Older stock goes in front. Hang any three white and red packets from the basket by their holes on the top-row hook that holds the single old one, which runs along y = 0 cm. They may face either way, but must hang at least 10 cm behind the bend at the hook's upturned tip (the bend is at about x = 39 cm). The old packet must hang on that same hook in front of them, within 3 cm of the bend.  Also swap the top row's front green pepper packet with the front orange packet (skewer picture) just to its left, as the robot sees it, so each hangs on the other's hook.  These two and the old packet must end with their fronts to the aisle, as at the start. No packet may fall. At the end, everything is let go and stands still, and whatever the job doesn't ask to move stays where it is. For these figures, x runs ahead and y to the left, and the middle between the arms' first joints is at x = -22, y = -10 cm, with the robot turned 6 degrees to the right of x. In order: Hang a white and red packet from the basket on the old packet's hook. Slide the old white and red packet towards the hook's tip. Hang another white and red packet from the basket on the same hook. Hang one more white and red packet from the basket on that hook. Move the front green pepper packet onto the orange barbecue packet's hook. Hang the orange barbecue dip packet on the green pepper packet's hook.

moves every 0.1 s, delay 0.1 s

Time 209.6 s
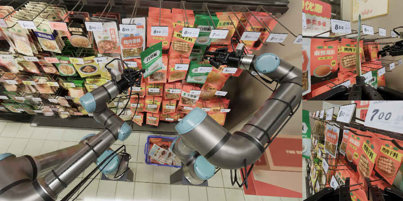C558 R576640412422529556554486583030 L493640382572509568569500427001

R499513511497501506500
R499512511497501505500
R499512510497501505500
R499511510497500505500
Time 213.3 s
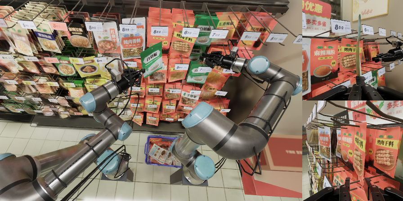C558 R575649421419521555556500583030 L493640382572509568569500427001

R488504517
R487504519
R489504517
R488504517
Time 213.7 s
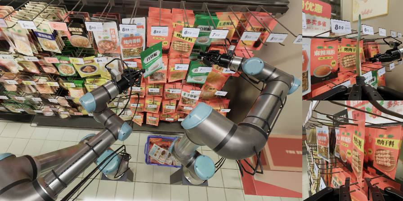C558 R573650425419521555556500583030 L493640382572509568569500427001

R488504517
R487504518
R486504519
R486505519
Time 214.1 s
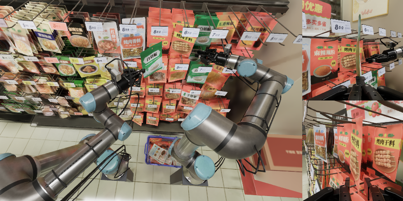C558 R570651429419521555556500583030 L493640382572509568569500427001

R488504515
R487503514
R485503513
R484503512
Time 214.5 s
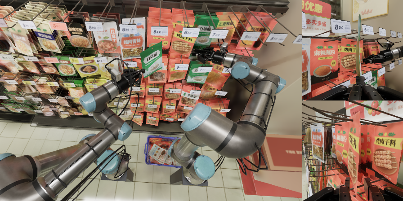C558 R567652433419521555556500583030 L493640382572509568569500427001

R482503512
R481503512
R481502511
R486502508500500500470
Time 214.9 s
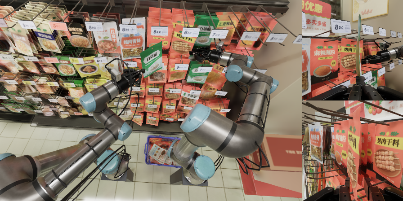C558 R562653436419521555556500583030 L493640382572509568569500427001

R490501505500500500470
R495501503500500500470
R497500501
R499500501500500500478
